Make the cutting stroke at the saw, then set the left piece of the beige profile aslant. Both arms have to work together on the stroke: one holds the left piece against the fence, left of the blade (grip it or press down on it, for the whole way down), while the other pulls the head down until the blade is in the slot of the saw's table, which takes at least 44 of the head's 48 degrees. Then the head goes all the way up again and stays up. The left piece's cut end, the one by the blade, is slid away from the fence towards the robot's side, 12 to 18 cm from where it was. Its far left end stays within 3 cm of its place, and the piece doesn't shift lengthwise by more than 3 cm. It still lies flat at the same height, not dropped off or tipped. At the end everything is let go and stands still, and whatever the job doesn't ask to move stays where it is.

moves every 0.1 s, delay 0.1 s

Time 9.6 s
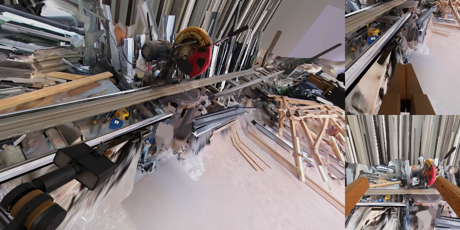C535 R623517378427495568568500573072e695526253 L485629346538544581591500458000e441621216 E470542

B518490499
B518490499
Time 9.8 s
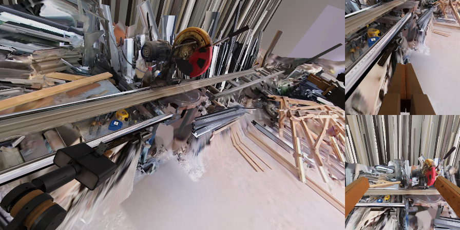C535 R623517378427495568568500573072e695526253 L485629346538544581591500458000e441621216 E470542

B518490499
B517490500
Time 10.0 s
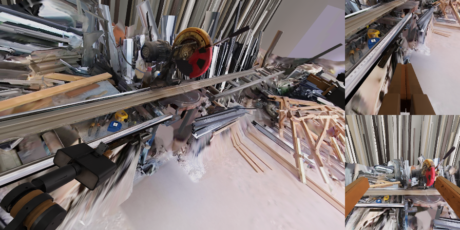C535 R623517378427495568568500573072e695526253 L485629346538544581591500458000e441621216 E470542

B517491499
B517491499
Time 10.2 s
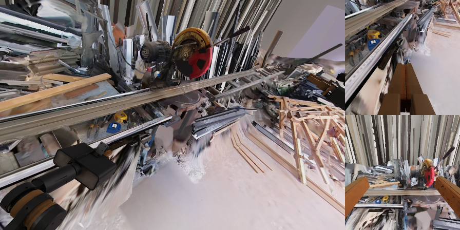C535 R623517378427495568568500573072e695526253 L485629346538544581591500458000e441621216 E470542

B517491500
B517491500
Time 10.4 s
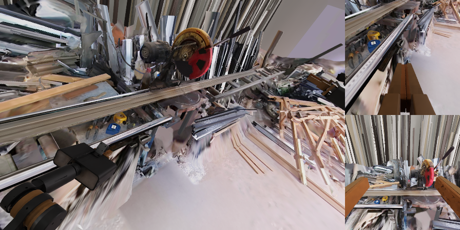C535 R623517378427495568568500573072e695526253 L485629346538544581591500458000e441621216 E470542

B517490499
B517490499
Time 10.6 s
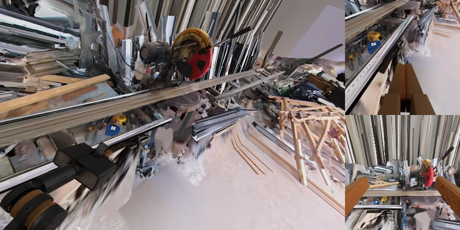C535 R623517378427495568568500573072e695526253 L485629346538544581591500458000e441621216 E470542

B517490499
B517490499
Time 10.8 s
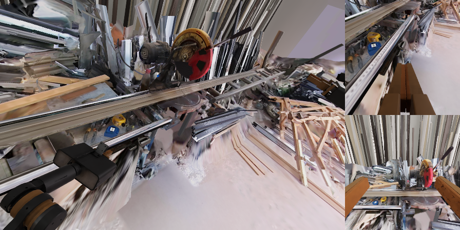C535 R623517378427495568568500573072e695526253 L485629346538544581591500458000e441621216 E470542

B518491499
B518491500
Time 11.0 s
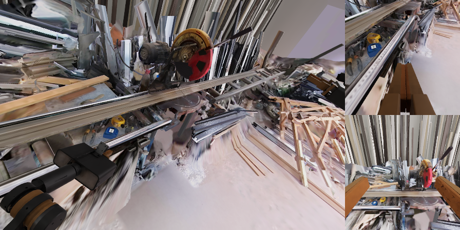C535 R623517378427495568568500573072e695526253 L485629346538544581591500458000e441621216 E470542

B518491500
B517491499
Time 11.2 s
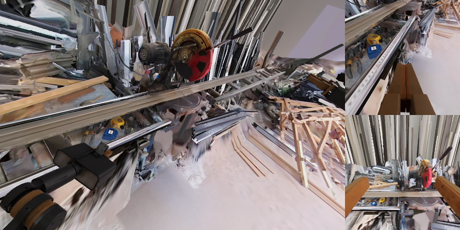C535 R623517378427495568568500573072e695526253 L485629346538544581591500458000e441621216 E470542

B517490499
B517490499
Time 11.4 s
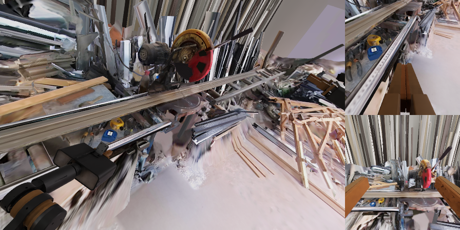C535 R623517378427495568568500573072e695526253 L485629346538544581591500458000e441621216 E470542

B517490500
B517490500
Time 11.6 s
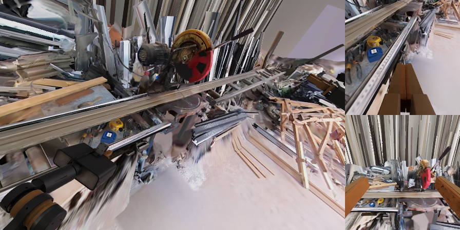C535 R623517378427495568568500573072e695526253 L485629346538544581591500458000e441621216 E470542

B517491499
B517491499
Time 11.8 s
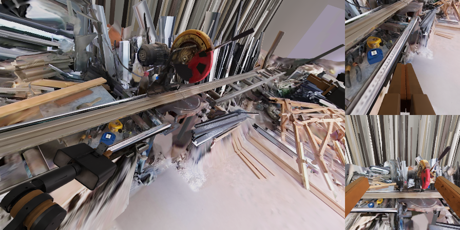C535 R623517378427495568568500573072e695526253 L485629346538544581591500458000e441621216 E470542

B517491499
B517491500
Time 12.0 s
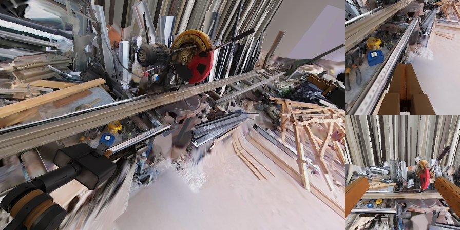C535 R623517378427495568568500573072e695526253 L485629346538544581591500458000e441621216 E470542

B517490500
B518490499
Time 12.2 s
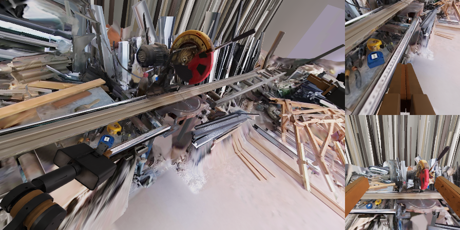C535 R623517378427495568568500573072e695526253 L485629346538544581591500458000e441621216 E470542

B518490499
B518491499
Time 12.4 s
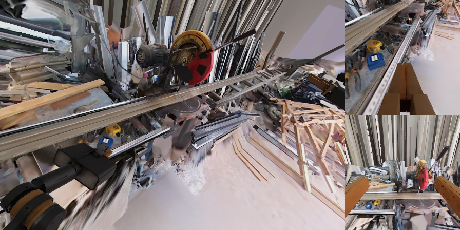C535 R623517378427495568568500573072e695526253 L485629346538544581591500458000e441621216 E470542

B517491499
B517491499
